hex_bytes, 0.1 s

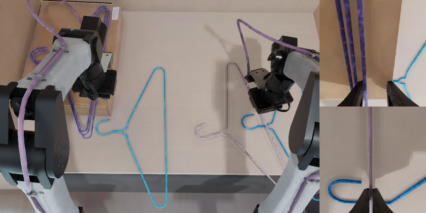R 295 805 321, 0 100 -8, 96 3 27, 3. L -158 744 338, 0 100 0, 100 0 -7, 25. Camera 836, 0 93 38, 100 0 0

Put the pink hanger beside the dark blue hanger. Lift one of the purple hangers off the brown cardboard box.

7C888F80580A7FF870FFF7FE8007FC800800800BC6
